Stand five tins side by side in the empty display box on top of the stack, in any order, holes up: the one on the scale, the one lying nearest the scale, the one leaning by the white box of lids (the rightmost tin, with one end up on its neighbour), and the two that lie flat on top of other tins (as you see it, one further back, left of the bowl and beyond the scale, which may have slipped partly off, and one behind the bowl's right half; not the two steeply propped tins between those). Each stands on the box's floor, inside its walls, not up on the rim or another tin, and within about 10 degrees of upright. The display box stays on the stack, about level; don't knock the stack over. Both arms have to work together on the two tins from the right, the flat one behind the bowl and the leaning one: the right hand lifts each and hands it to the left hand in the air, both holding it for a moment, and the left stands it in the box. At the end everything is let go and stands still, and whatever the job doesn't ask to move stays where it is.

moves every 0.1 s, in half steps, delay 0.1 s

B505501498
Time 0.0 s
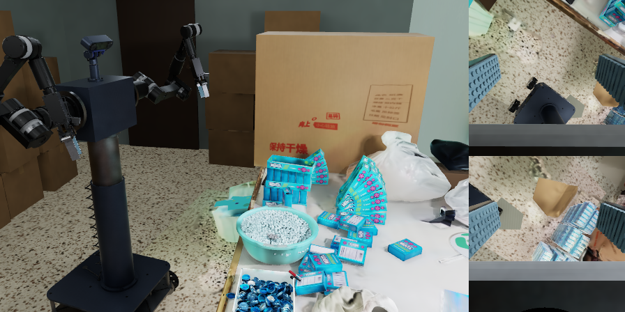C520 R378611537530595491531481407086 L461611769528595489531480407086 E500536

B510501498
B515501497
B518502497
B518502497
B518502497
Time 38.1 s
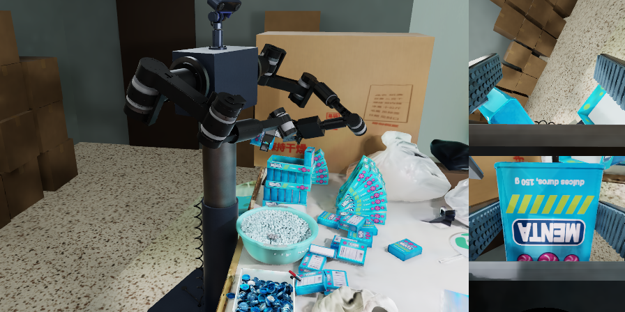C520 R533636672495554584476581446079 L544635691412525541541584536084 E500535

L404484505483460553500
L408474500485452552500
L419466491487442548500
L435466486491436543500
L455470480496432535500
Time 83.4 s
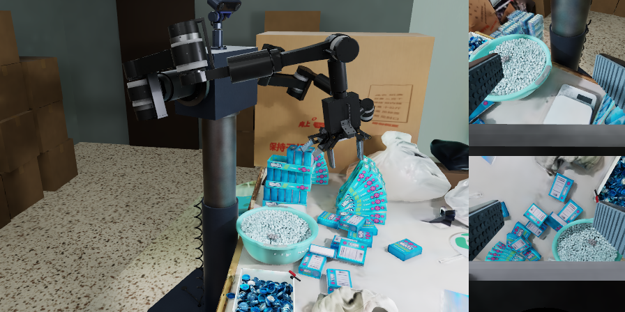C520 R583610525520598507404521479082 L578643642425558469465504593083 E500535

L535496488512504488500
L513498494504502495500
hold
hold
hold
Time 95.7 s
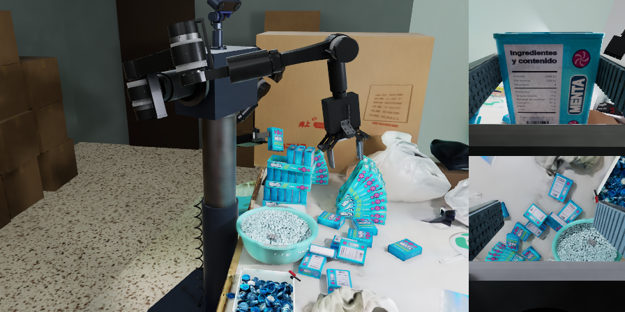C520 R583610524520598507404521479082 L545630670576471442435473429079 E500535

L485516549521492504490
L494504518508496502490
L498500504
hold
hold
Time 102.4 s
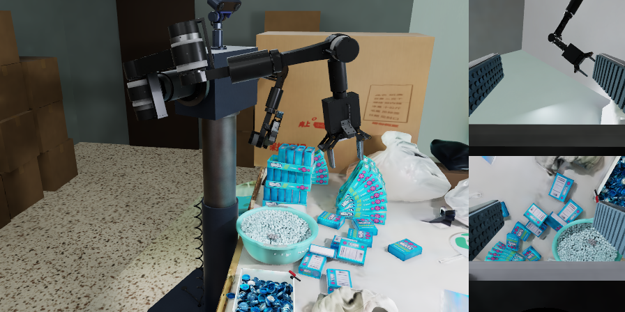C520 R583610525520598507404521479082 L545611666492446417485583447083 E500535

L473510514511522395500
L481526523510518405500
L495532526507514416500
L502534527505512431500
L506528522503508451500
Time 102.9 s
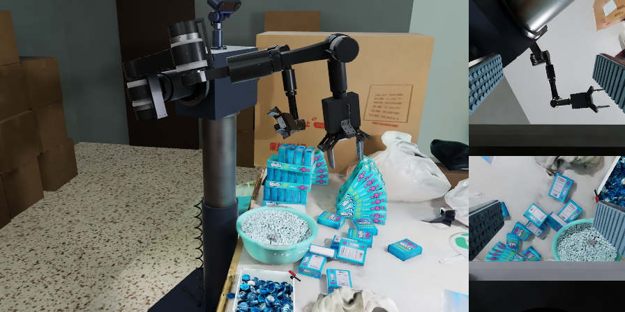C520 R583610525520598507404521479082 L541617671445481419548573451083 E500535

L507516515502504473500
L503506505501502490500
hold
hold
hold
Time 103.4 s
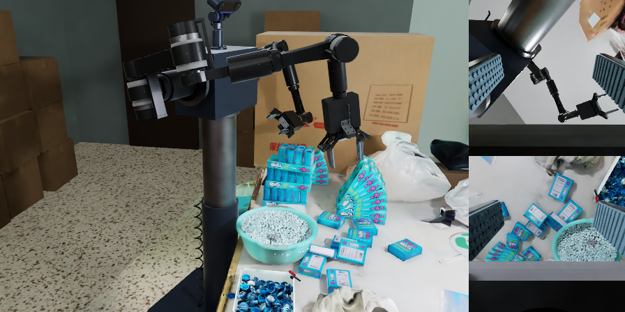C520 R583610525520598507404521479082 L542619673441489420555567450083 E500535

hold
L496500498499502498500
L486502492493510492500
L475504485486522488500
L466508479480532479500
L461514474475540471500
L463526473474546464500
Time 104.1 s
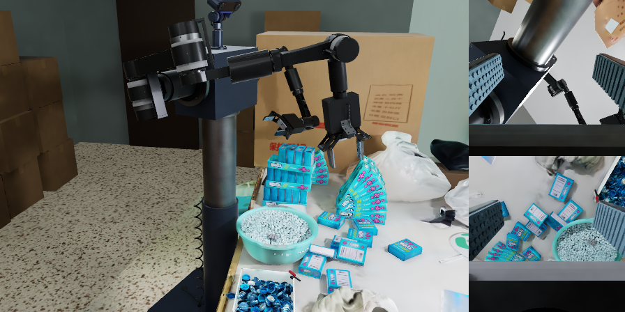C520 R583610525520598507404521479082 L534621668423489437551550429083 E500535

L469538472473552456500
L486550469472556447500
L509560464474558441500
L532566457475558436500
L559564450478554429500
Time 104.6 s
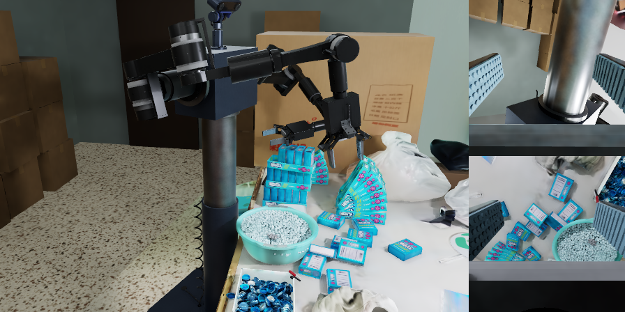C520 R583610525520598507404521479082 L533636660405526482521510403083 E500535

L579556441480552428500
L597542432483546429500
L602524429486540434500
L601508432488532442500
L588496437489526451500
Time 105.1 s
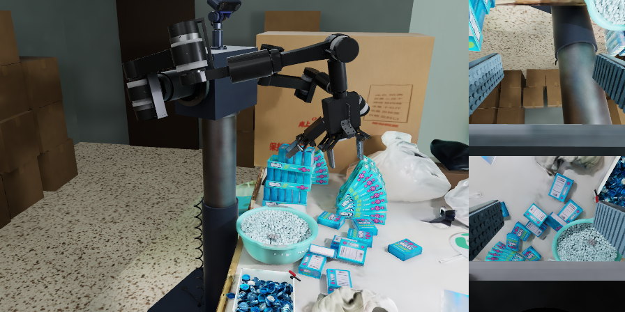C520 R583610525520598507404521479082 L559646643437577508481495402083 E500535

L567490452492518463500
L539492472496510479500
L514496489500504493500
L502498496
hold
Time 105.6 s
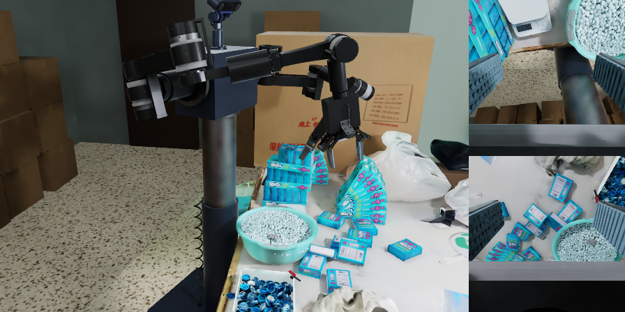C520 R583610524520598507404521479082 L568645636453588510471495404083 E500535

hold
hold
L504508502499500498500
L514532503498500492500
L527560507496500486500
L540584511495502480500
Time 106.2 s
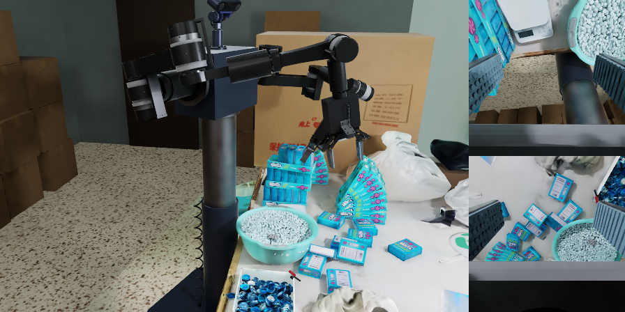C520 R583610524520598507404521479082 L572651637458590509471496404083 E500535

L549602515493504474500
L555610518491508470500
L561610519490512469500
L559602520489514467500
L553592517489516467500
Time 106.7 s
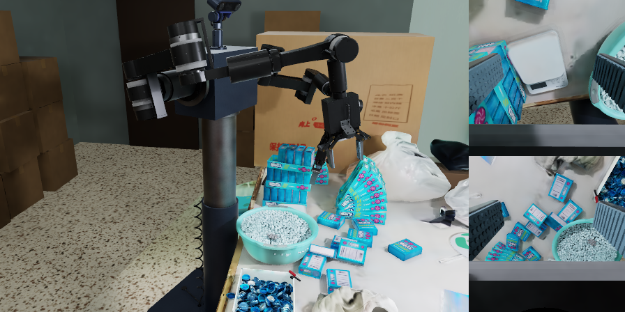C520 R583610524520598507404521479082 L587680641486599502462497408083 E500535

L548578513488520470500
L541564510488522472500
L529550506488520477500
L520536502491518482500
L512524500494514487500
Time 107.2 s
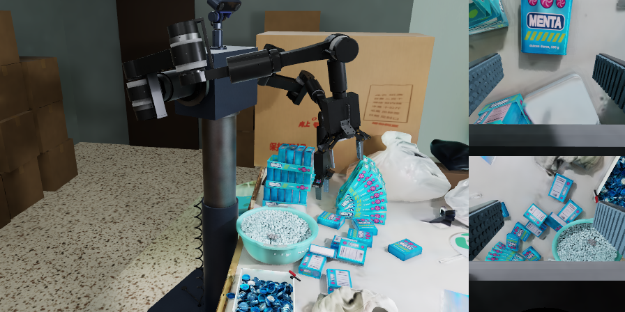C520 R583610524520598507404521479082 L597696642510599492445499417083 E500535

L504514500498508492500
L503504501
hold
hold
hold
